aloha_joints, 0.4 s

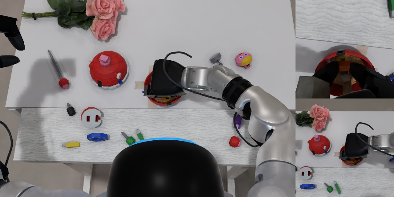R joints -72 -25 79 41 -50 -32 -19, 314 1 45, 11 3 -99, -9 100 2, 15, tips -8 66 125, -12 89 122, -48 36 55. L joints -37 70 18 20 -5 -15 -55, 301 274 308, -4 -61 -79, 89 -38 24, 13, tips 16 75 122, 16 94 127, 51 47 52. Camera -1 2 845, 35 5 -93, -1 -100 -6
[-0.639, 1.220, 0.309, 0.356, -0.093, -0.254, -0.954, 0.14, 0.016, 0.075, 0.122, 0.016, 0.094, 0.127, 0.051, 0.047, 0.052, -1.261, -0.433, 1.384, 0.712, -0.872, -0.552, -0.323, 0.16, -0.008, 0.066, 0.125, -0.012, 0.089, 0.122, -0.048, 0.036, 0.055]

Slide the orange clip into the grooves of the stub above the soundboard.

[-0.639, 1.220, 0.309, 0.356, -0.093, -0.254, -0.954, 0.16, 0.016, 0.076, 0.121, 0.016, 0.093, 0.126, 0.051, 0.047, 0.052, -1.272, -0.433, 1.391, 0.723, -0.885, -0.577, -0.343, 0.00, -0.008, 0.066, 0.125, -0.012, 0.089, 0.123, -0.048, 0.036, 0.055]
